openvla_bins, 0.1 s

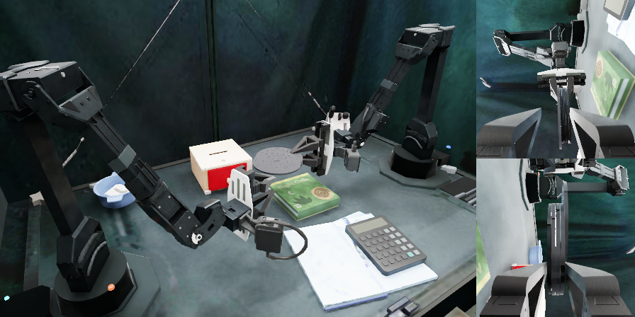R 149 -8 805, -89 23 -39, -3 -89 -45, 17. L 68 58 644, 72 -33 61, 0 87 48, 33. Camera 509, -1 -88 -48

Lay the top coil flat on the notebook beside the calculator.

134 132 121 131 128 128 1 128 128 128 128 128 128 149
